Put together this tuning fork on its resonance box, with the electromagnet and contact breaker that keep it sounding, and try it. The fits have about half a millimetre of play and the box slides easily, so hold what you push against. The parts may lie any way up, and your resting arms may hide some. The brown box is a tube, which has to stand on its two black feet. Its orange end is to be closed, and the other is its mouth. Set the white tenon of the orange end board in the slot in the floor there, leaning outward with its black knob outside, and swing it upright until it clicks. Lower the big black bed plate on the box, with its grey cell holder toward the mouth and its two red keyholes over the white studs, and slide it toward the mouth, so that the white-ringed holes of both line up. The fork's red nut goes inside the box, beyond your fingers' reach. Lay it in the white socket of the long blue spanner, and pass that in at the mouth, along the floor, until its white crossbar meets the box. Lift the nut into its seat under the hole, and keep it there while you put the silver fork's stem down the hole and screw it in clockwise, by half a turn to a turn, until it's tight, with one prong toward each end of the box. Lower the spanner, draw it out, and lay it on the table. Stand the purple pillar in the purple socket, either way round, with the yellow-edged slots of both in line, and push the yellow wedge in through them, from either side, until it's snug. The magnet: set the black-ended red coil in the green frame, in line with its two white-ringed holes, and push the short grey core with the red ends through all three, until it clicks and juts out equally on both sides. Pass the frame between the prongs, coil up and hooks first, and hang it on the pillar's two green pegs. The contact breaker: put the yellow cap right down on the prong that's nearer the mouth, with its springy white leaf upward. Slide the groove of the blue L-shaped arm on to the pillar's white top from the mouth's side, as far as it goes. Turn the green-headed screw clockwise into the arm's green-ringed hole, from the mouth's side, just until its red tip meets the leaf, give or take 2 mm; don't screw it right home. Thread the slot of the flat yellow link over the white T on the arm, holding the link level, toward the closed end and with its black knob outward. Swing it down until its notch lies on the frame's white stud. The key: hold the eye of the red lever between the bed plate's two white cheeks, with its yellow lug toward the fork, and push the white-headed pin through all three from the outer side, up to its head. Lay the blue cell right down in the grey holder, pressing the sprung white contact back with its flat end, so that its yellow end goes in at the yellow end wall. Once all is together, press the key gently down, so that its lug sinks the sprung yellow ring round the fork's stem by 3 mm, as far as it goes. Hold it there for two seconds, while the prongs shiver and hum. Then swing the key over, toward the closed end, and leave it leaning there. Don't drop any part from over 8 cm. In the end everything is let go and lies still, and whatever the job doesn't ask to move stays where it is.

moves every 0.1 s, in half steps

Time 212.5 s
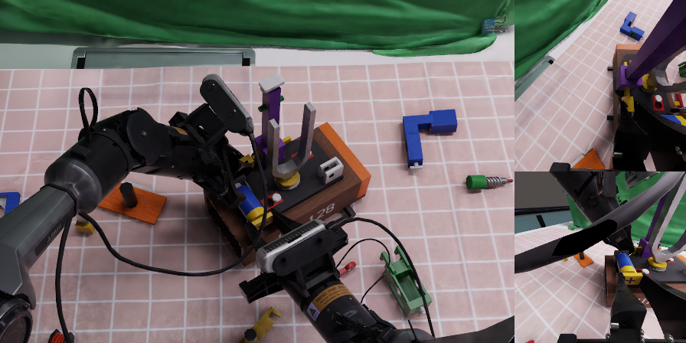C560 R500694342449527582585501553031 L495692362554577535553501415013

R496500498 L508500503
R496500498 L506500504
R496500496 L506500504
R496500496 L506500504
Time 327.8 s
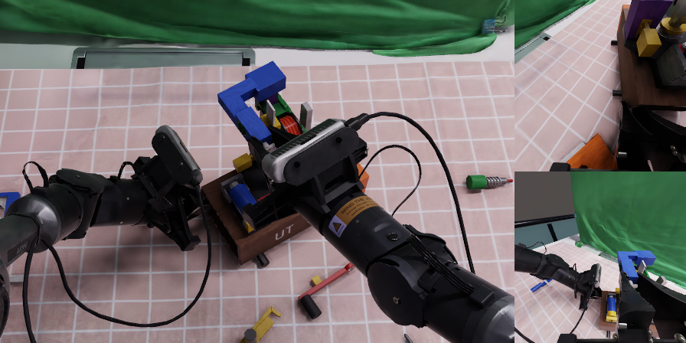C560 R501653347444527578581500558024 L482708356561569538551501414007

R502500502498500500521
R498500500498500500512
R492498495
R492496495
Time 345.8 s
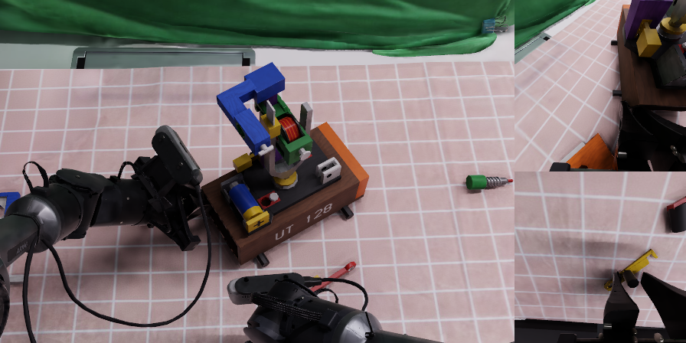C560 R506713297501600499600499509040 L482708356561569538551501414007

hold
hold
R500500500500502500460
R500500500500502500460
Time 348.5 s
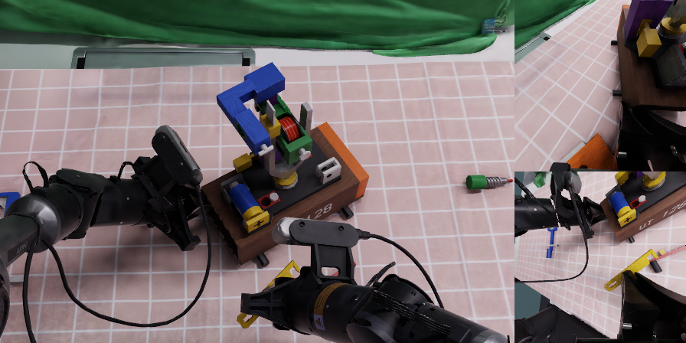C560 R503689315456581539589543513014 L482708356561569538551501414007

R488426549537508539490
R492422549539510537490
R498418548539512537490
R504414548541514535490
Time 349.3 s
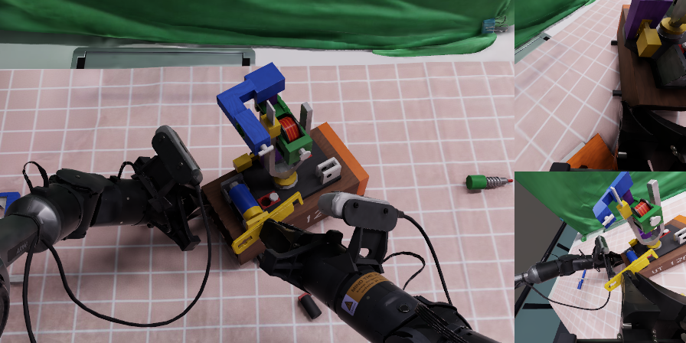C560 R504670329441541570573564523014 L482708356561569538551501414007

R533412546542524529490
R531428538534520524490
R526444530525516516490
R520460523519512511490
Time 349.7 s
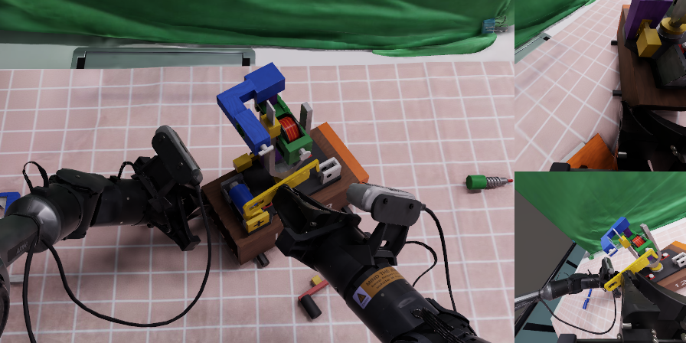C560 R507661334445523580568568527014 L482708356561569538551501414007

R518472521515510509490
R517478519515510507490
R517480519513510507490
R515482517513510507490
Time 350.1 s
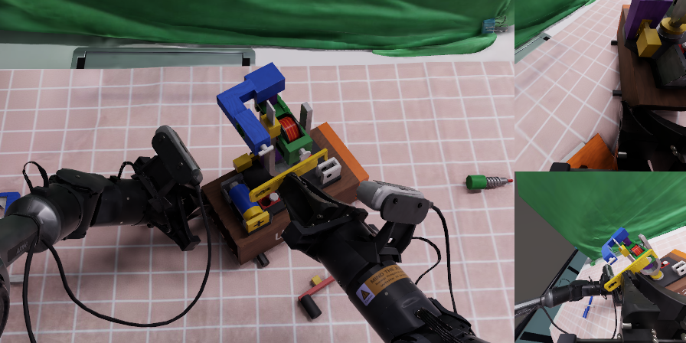C560 R509659336447516583566569529014 L482708356561569538551501414007

R513484515508508505490
R509488511506506504490
R509490507504504504490
R507490508
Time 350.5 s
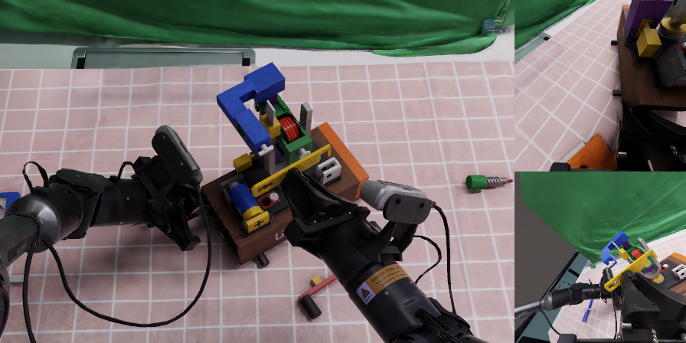C560 R509658337448513585566569529014 L482708356561569538551501414007

R507490508
R506490506
R504490504
R502492504
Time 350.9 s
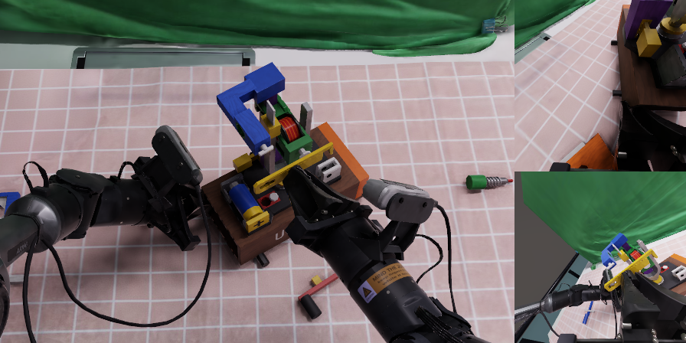C560 R510658338449512585566569529014 L482708356561569538551501414007

R502494502
R502496502
R500496502
hold
R501492508500498498490
R501486518
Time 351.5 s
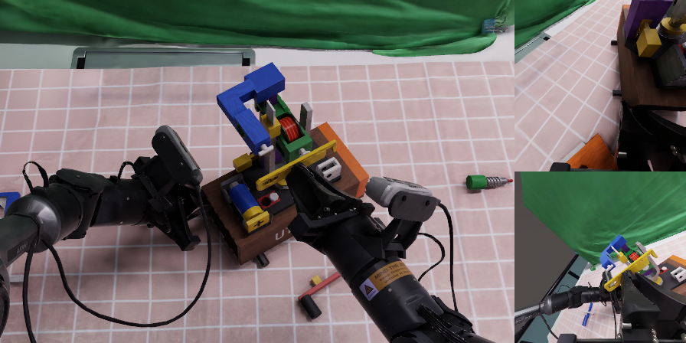C560 R511657339450512586566569529014 L482708356561569538551501414007

R500482522498496498490
R498482522498494498490
R495486520496492496490
R495486520496492496490
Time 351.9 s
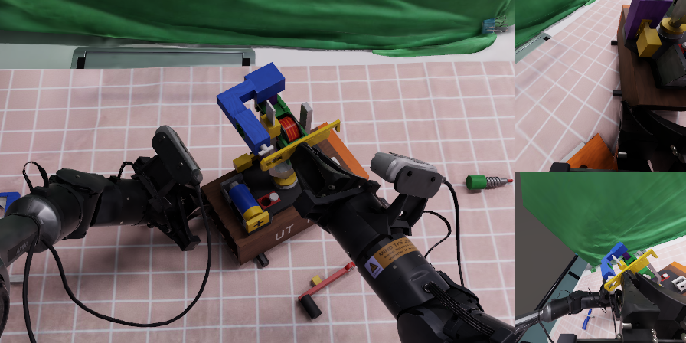C560 R512654343449512585566569529014 L482708356561569538551501414007

R495492512496494496490
R494498504498496496490
R494502500
R494502498
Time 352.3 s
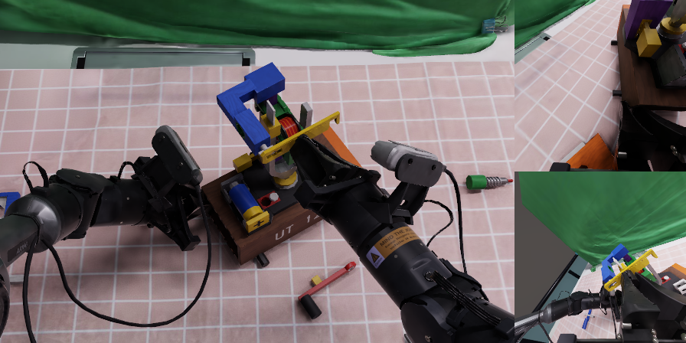C560 R512653344448513584566569530014 L482708356561569538551501414007

R494502498
R494502498
R496502498
R496502498
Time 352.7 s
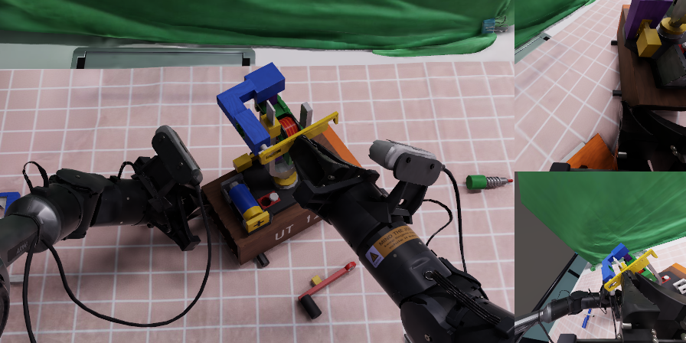C560 R511653344448514584566568530014 L482708356561569538551501414007

hold
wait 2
R496500502
R496500504
R494500506
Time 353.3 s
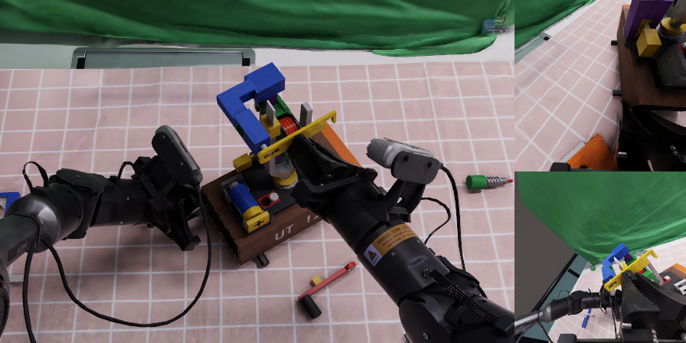C560 R511653345447514584567568530014 L482708356561569538551501414007

R494500506500498500490
R496502504
R498502502
R500502502
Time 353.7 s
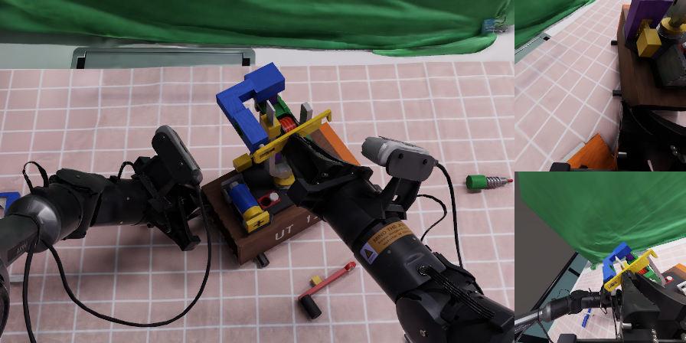C560 R510653345446515583567568531014 L482708356561569538551501414007

R500502502500504502490
R498502502
hold
R498500502
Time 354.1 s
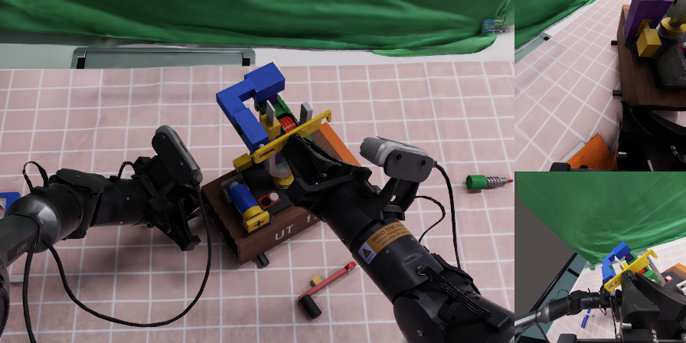C560 R510654345447515584567568530014 L482708356561569538551501414007

R498500500502502504490
R496500500504502504490
R496500498504502504490
R496500498504502504490
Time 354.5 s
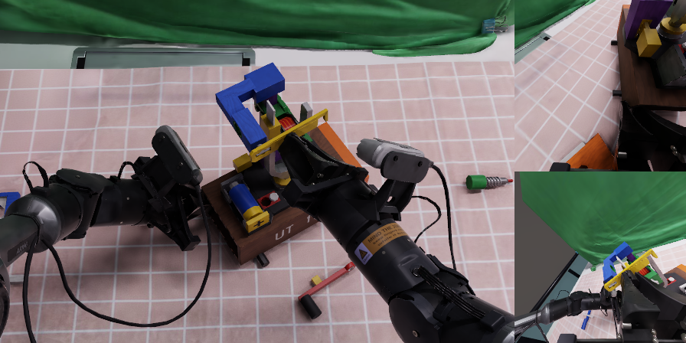C560 R509654346447513584566568531014 L482708356561569538551501414007

R496502498504502504490
hold
R500502496
R500502494
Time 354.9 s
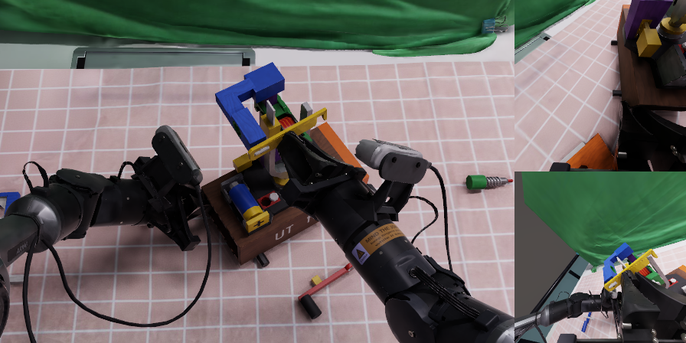C560 R508654346448511584566568532014 L482708356561569538551501414007

R500502494
R500502496
hold
hold
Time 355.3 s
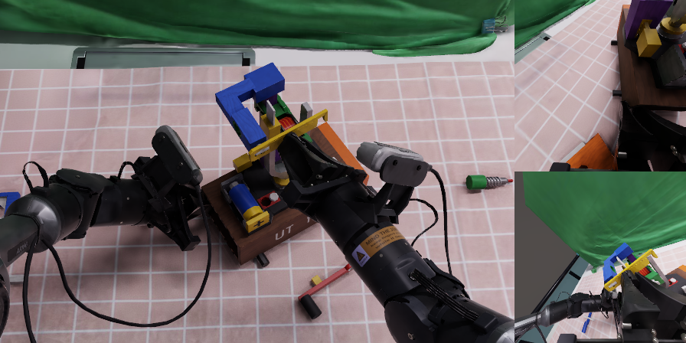C560 R509654346448511585566568532014 L482708356561569538551501414007

hold
hold
R500500500504504504490
R502500500511508507490
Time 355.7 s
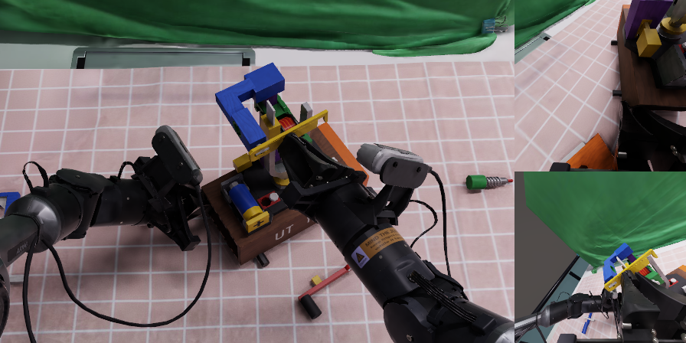C560 R509654345449509585565569532014 L482708356561569538551501414007

R500500502513508507490
R500498504508504505490
R500498506506502504490
R501498508
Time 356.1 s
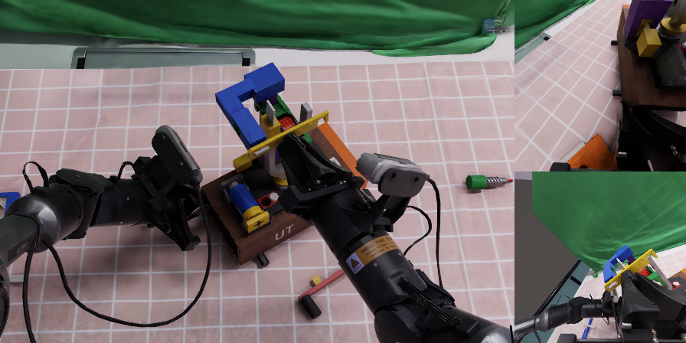C560 R508654346451503587564569534014 L482708356561569538551501414007

R501498508
R501498508504500502490
R501498508
R500498506
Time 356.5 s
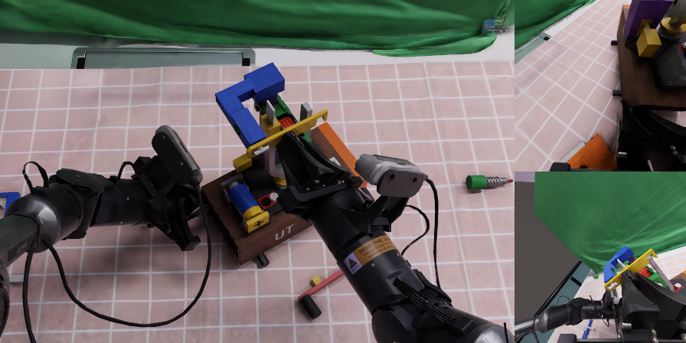C560 R508654346451502587564569535014 L482708356561569538551501414007

R502498506
R502498506
R502498506
R500498504
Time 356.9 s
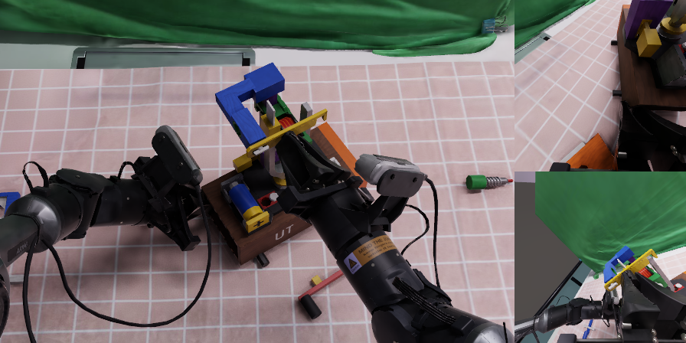C560 R508654346451501587564569535014 L482708356561569538551501414007

hold
R500502498493502511490
R500506494486502521490
R500510496482502529490
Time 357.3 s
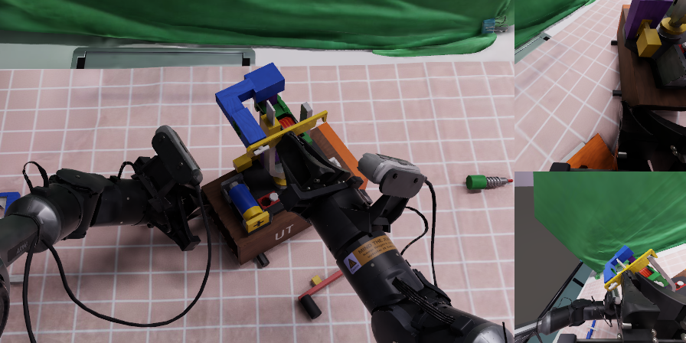C560 R508654346451502587560573532014 L482708356561569538551501414007

R500512496480502534490
R500512496481502536490
R500512496481502536490
R500512496481500536490
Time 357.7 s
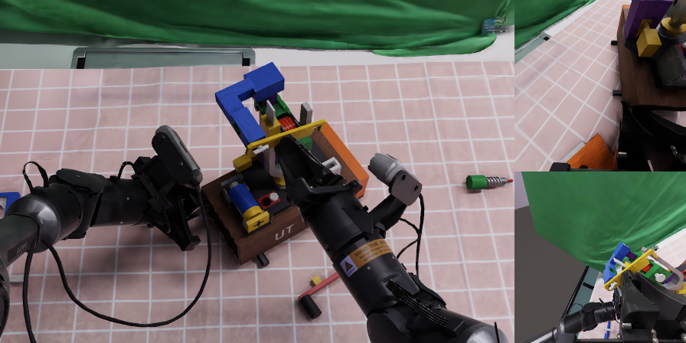C560 R508656346451502587545586523014 L482708356561569538551501414007

R500512494481500536490
R500512494481500536490
R498514494480500534490
R500510496486500523490
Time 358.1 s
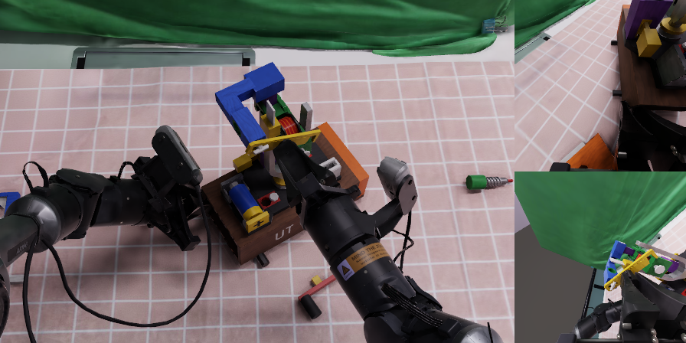C560 R507657346451501587528595514014 L482708356561569538551501414007

R502506496493502513490
R502506496496502504490
R502508496
R502508496
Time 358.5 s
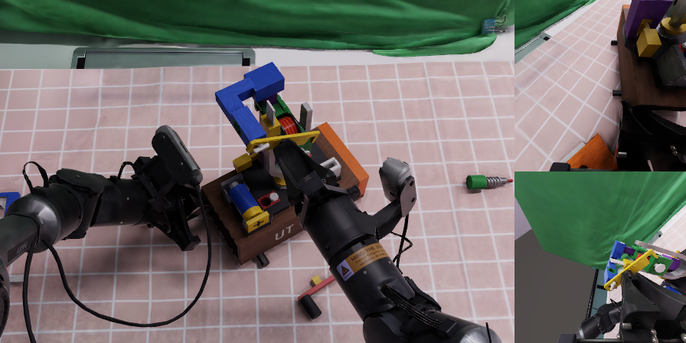C560 R507657346451501587525596513014 L482708356561569538551501414007

R502508496
R502506496
hold
hold
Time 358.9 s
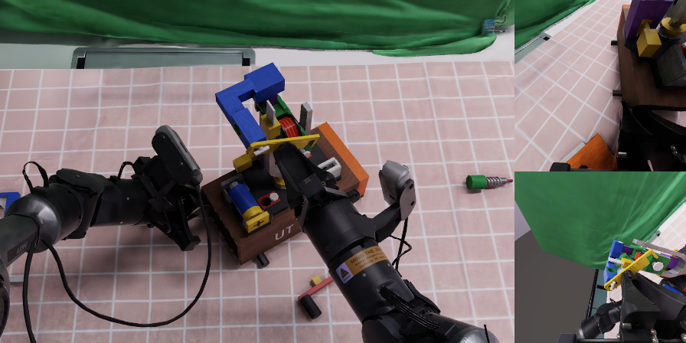C560 R507658345452502588525596512014 L482708356561569538551501414007

hold
R500502498493500511490
R498506498487500521490
R498508496486500527490
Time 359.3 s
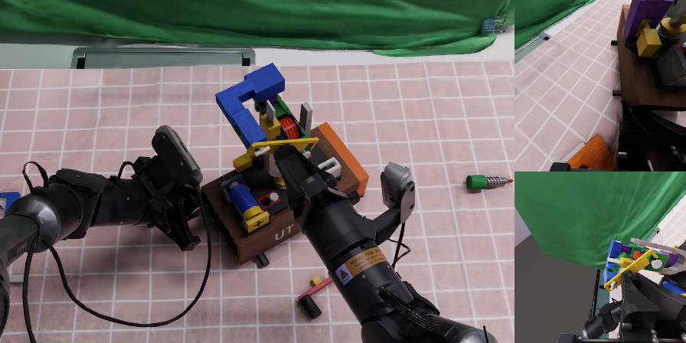C560 R507659345452502588519598508014 L482708356561569538551501414007

R496506498486500527490
R496506498488500525490
R496506498487498521490
R496506498491498517490
